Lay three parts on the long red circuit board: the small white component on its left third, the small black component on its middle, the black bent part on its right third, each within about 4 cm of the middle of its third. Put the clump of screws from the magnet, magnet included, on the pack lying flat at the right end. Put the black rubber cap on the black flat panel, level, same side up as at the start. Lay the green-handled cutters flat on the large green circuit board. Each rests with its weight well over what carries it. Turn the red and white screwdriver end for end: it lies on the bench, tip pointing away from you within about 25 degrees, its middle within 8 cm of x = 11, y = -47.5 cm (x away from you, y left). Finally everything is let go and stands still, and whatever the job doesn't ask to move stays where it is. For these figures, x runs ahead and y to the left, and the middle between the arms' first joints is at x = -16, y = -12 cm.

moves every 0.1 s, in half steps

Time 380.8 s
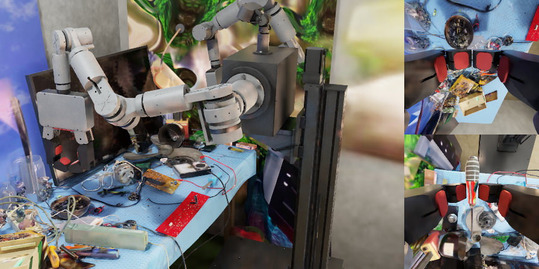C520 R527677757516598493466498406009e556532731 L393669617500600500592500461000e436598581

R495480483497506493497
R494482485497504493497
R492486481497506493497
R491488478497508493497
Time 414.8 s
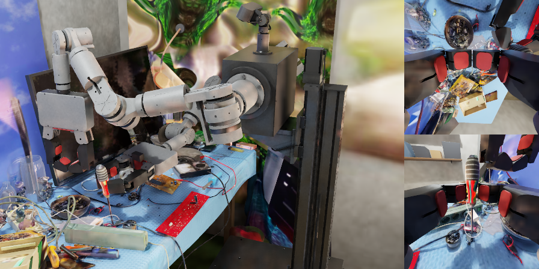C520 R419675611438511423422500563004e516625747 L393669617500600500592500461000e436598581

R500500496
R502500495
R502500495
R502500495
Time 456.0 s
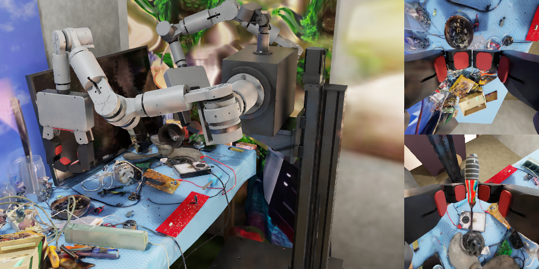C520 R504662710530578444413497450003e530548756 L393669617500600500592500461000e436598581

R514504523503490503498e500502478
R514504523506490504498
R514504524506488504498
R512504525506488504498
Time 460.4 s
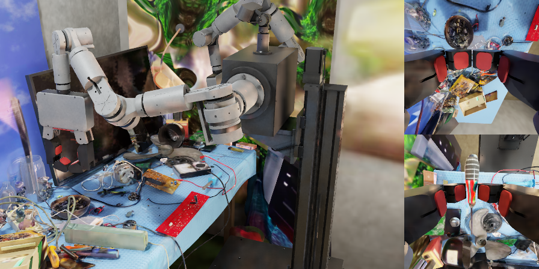C520 R530685761515599493463499407003e552534732 L393669617500600500592500461000e436598581

R505526513
R505524513502500504498
R505522511
R503520512
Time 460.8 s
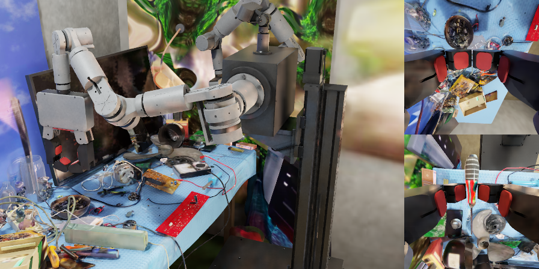C520 R531690763513599494463499407003e551534733 L393669617500600500592500461000e436598581

R504518509501502502498
R502512506
R502512504
R500514504501500502498
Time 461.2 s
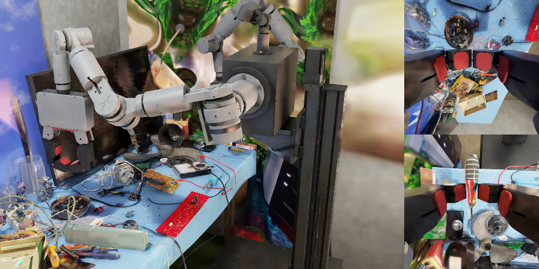C520 R532693764512599494462499407003e549535735 L393669617500600500592500461000e436598581

R502514506
R502512504
R502510504503500501498
R502510504
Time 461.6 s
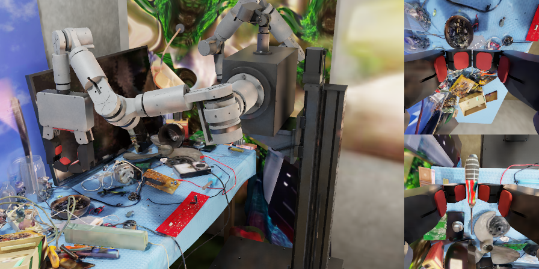C520 R532695765511599494462499408003e548535735 L393669617500600500592500461000e436598581

R502510504e499496513
R499508503e500496515
R499506503501500502498
R502508504
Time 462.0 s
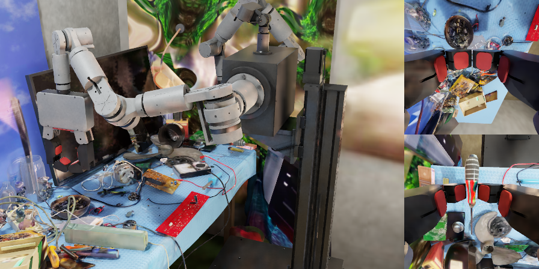C520 R532697766511599495462500408003e548535737 L393669617500600500592500461000e436598581

R501506502
R499504503
R501506502
R501506502
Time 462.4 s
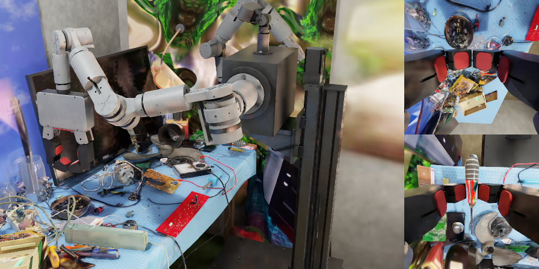C520 R532698766511599495462500407003e548535737 L393669617500600500592500461000e436598581

R499504503501502502498
R499504503
R501504502
R499504503
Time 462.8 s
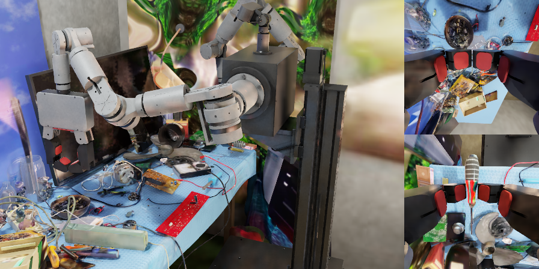C520 R533699766510599495461500408003e547535738 L393669617500600500592500461000e436598581

R500506500
R500506500
R499504503
R501504502
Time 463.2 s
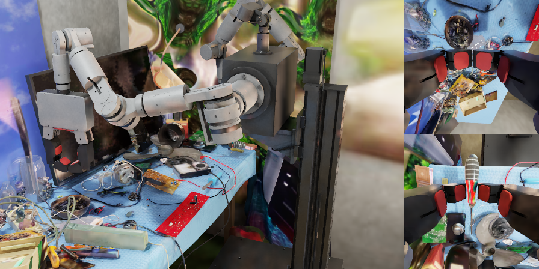C520 R533700766510599495461500408003e546536738 L393669617500600500592500461000e436598581

hold
hold
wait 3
R503508501
R506516500
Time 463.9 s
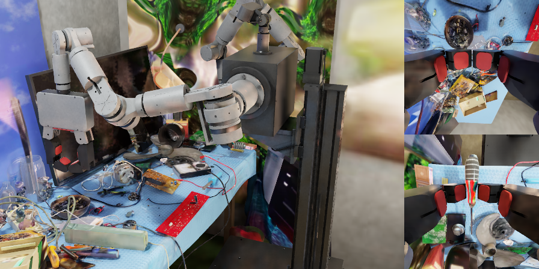C520 R533701766510599496461500408003e546536738 L393669617500600500592500461000e436598581

R508516499
R506514500
R504514498
R504512498
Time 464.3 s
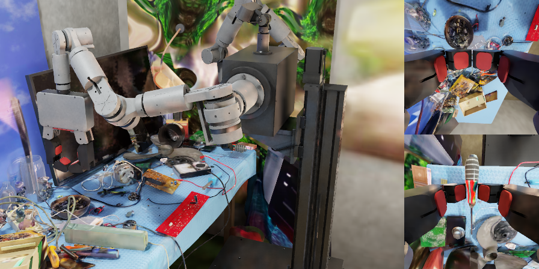C520 R534704767510599496461500408003e544537740 L393669617500600500592500461000e436598581

R504510498
R502510499
R504510498
R503508501
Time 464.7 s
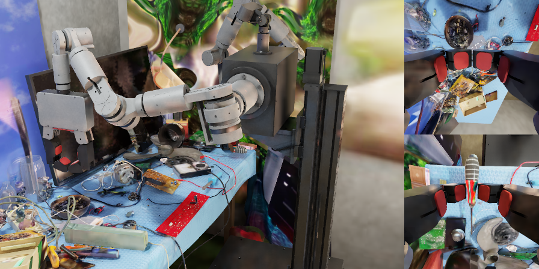C520 R535706766510599496461500408003e543538741 L393669617500600500592500461000e436598581

R502508499
R500506500
R500506500
R500506500
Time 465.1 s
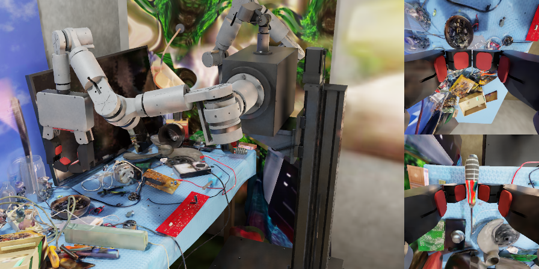C520 R535708766510599496461500408003e542538741 L393669617500600500592500461000e436598581

R500504500
R500504500
R500504500
R500504500
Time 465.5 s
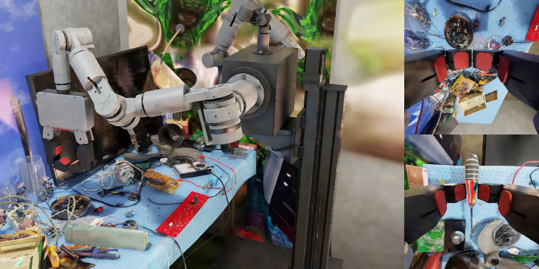C520 R535709766510599496461500408003e541539742 L393669617500600500592500461000e436598581

R500506500
R500504500
R500504500
R500504500
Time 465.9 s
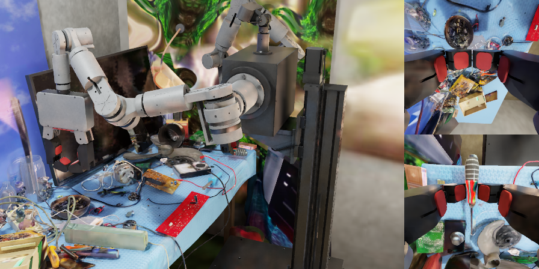C520 R535710766510599496461500408003e540539742 L393669617500600500592500461000e436598581

R500504500
R500506500
R502504499
R502502499
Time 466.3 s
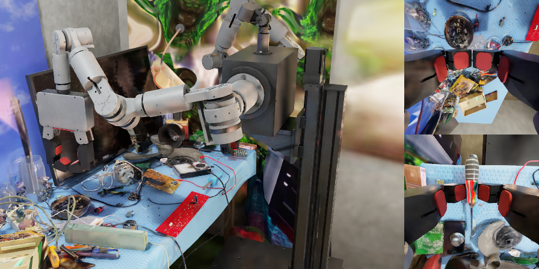C520 R535710766510599496461500408003e539540743 L393669617500600500592500461000e436598581

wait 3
R500502500
R502502499
R504502498
R504504498
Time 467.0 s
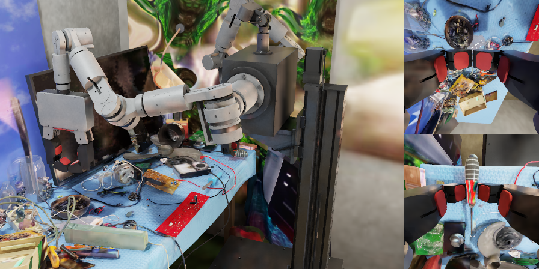C520 R536711766510599496461500408003e539540743 L393669617500600500592500461000e436598581

R502504499
R504504498
R502502499
hold
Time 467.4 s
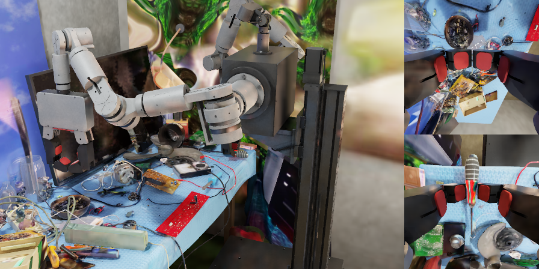C520 R536712766510599496461500408003e539540743 L393669617500600500592500461000e436598581

hold
hold
R500498500500500500540
R500498500501500502540
R500496500500500500540
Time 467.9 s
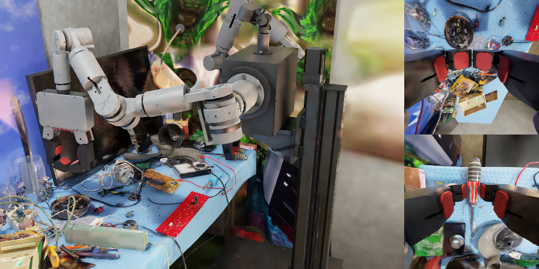C520 R536711766510599495461500408056e539540743 L393669617500600500592500461000e436598581

R500496500498500501540
R500494500500500500540
R500492500500500500528
R500488500500500500511
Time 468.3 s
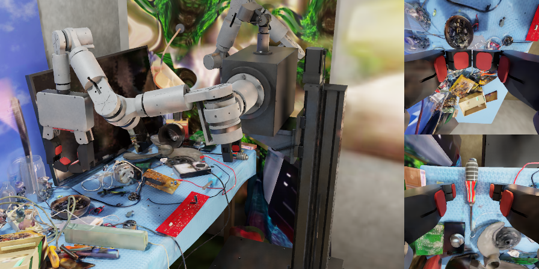C520 R536710766509599495461499408106e540539743 L393669617500600500592500461000e436598581

R501484502
R500478500
R498472501
R500472500
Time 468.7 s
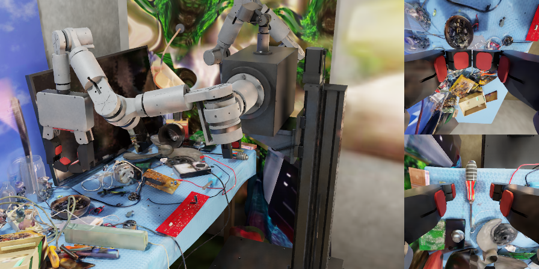C520 R536705765509599495461499408106e544537741 L393669617500600500592500461000e436598581

R501470502
R500482500
R498482501
R500474500
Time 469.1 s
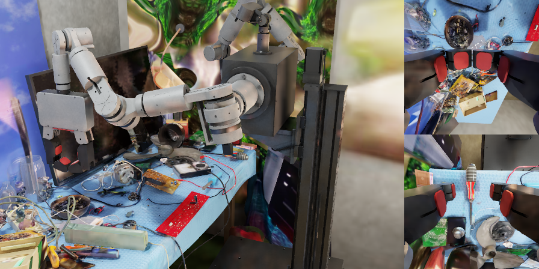C520 R536700765509599495461499408106e548534739 L393669617500600500592500461000e436598581

R498470501
R498472501
R501472502
R501470502
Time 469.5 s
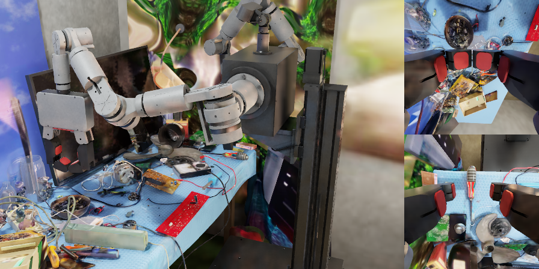C520 R536695765509599495461499408106e553532736 L393669617500600500592500461000e436598581

R500474500
R498486501
hold
hold
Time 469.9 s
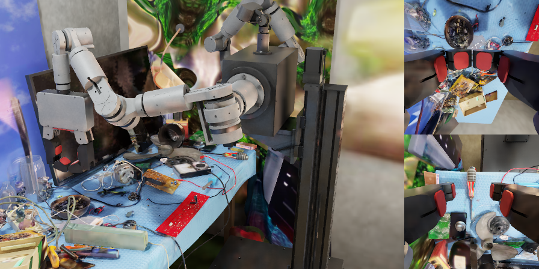C520 R536692766509599495461499408106e555531735 L393669617500600500592500461000e436598581

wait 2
R494494491
R489488483498500496500
R486484482
R486484482498500494500
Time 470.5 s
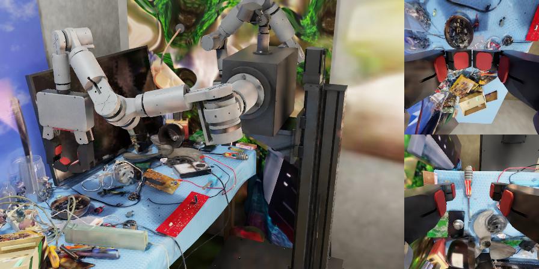C520 R534689763511599494461499408106e555532733 L393669617500600500592500461000e436598581

R488484481498502494500
R487486479498502496500
R486484482498500496500
R486484482498500494500
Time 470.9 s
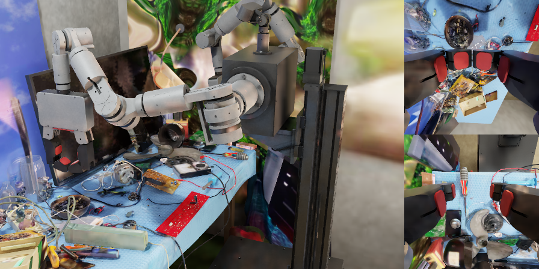C520 R530686759514599493460499408106e554533732 L393669617500600500592500461000e436598581

R488488481
R487490479498500496500
R487488479498500494500
R489488479498500494500
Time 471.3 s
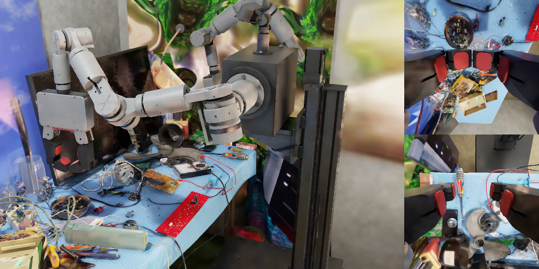C520 R527683755517598491460499408106e552534731 L393669617500600500592500461000e436598581

R488488477498500494500
R486488477498502494500
R487488479
R488490481497500497500
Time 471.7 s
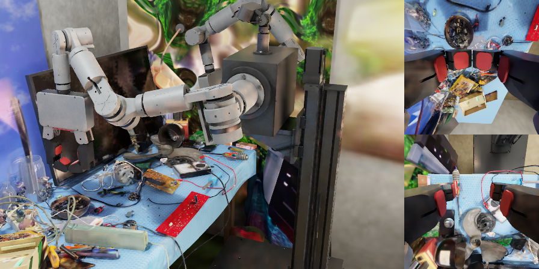C520 R525681750520597490459499409106e550536731 L393669617500600500592500461000e436598581

R487494479496504495500
R488496475496510495500
R488496475496510495500
R487496473496510495500
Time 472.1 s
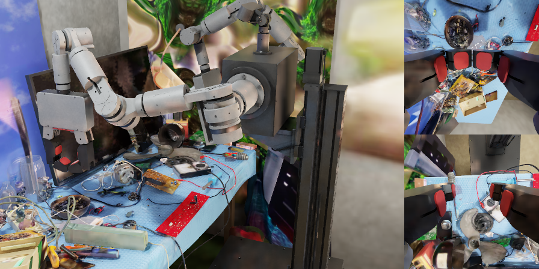C520 R522680746523596486454498411106e546537732 L393669617500600500592500461000e436598581

R488498475493510494500
R488498475493512494500
R492500486497508497500
R492500486499506498500
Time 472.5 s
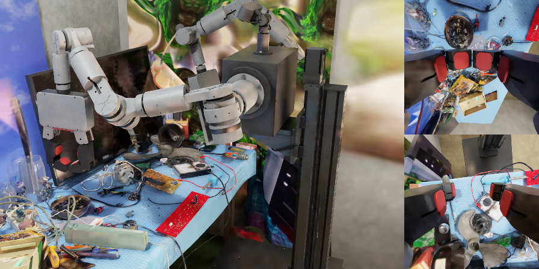C520 R520679742525595481448497414106e543539735 L393669617500600500592500461000e436598581

R489502479497508497500
R487502473496510495500
R487502473496510495500
R488502475494510496500
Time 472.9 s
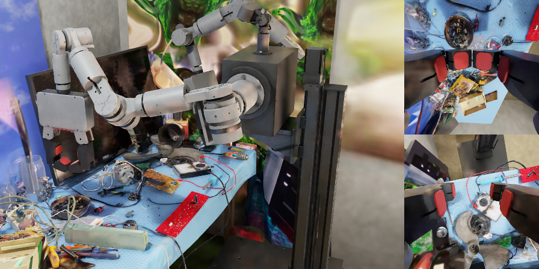C520 R517680737526594477442496419106e540541736 L393669617500600500592500461000e436598581

R488502475494510496500
R492502481496508495500
R492502481496508495500
R488502477496510495500
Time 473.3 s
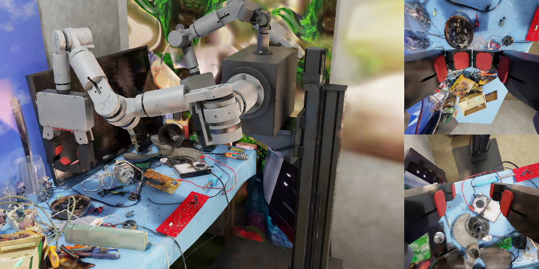C520 R515680732528592472437496423106e537544738 L393669617500600500592500461000e436598581

R488502475496510495500
R488502475496510495500
R487502473496510495500
R487502473496510495500e490506517
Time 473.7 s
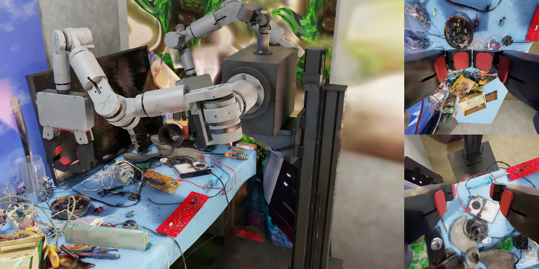C520 R512680727528590467431496428106e534546740 L393669617500600500592500461000e436598581

R492502481497506497500e492502518
R492502481497506497500
R489502479497510497500
R487502473494512496500
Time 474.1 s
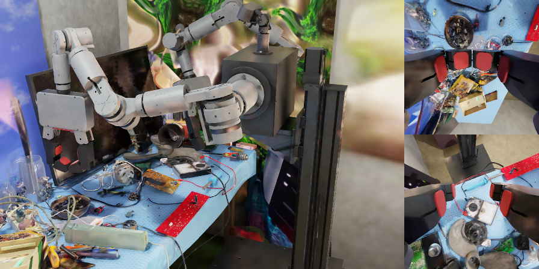C520 R510681723528589463426496432106e532547743 L393669617500600500592500461000e436598581

R485502474494510496500
R488502475496510495500
R488502475496510495500
R491502482497508497500
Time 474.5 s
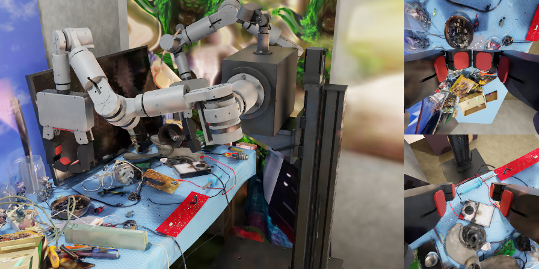C520 R507681718528587459422496438106e529550745 L393669617500600500592500461000e436598581

R490502480497508497500
R488502477496508495500
R488502475496510495500
R488502475496510495500
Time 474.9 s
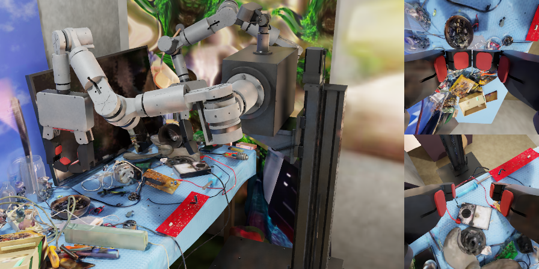C520 R504682713528584454418497443106e528552746 L393669617500600500592500461000e436598581

R488502475494510496500e490508519
R487504473494510496500e491508521
R491502482497508497500
R489502483497508497500
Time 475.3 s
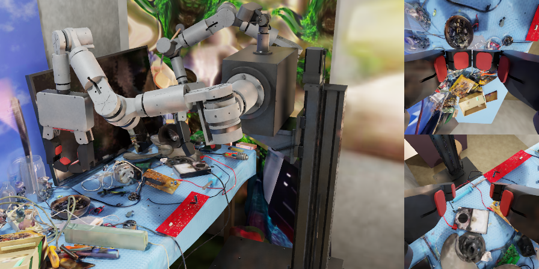C520 R502682708527582450414497449106e526554749 L393669617500600500592500461000e436598581

R486502477496510495500
R486504476496510495500
R486504476494510496500
R486504476494510496500
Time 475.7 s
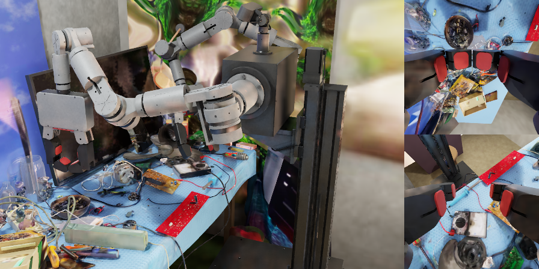C520 R499682704526579445410499456106e524556750 L393669617500600500592500461000e436598581

R484502476494510496500
R489502485497508499500
R490502487496508500500
R485504480493510499500e496504528
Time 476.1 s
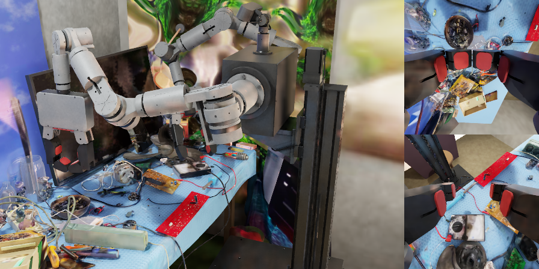C520 R496683700523577440408498462106e523557752 L393669617500600500592500461000e436598581

R482504477493512499500e495504530
R483504479491512499500
R483504479491512499500
R489504485495508498500
